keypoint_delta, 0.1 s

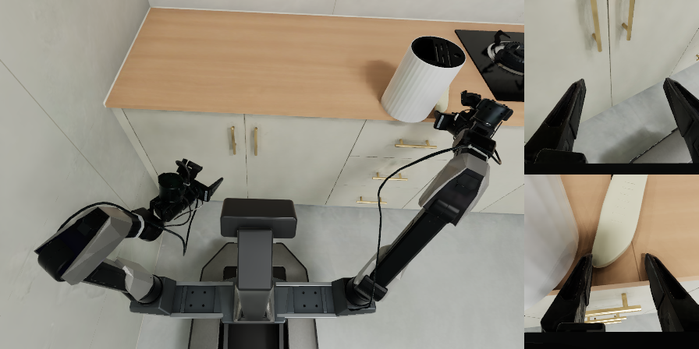R 597 623 638, 13 40 91, 99 0 -14, 51. L -143 725 461, 48 34 81, 86 -1 -51, 74. Camera 836, 2 84 54, 100 -3 0

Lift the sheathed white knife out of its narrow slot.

R514503502508497501499498500 L500500500504500498496499502
